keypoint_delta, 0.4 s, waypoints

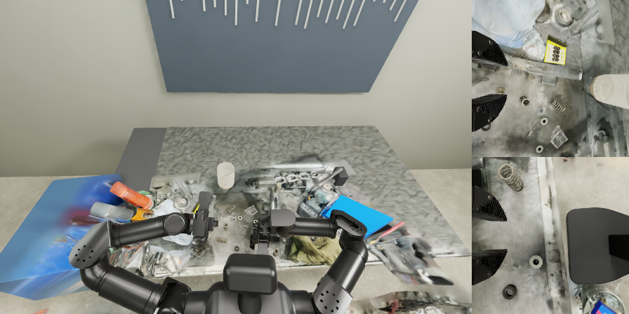R 147 1122 400, 0 100 -1, -100 0 6, 40. L -101 969 458, 6 89 45, 100 -2 -8, 40. Camera 1199, 2 74 68, 100 -3 0

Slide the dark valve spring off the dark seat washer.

R599503486506499506497499498 L500500500504500499495500500
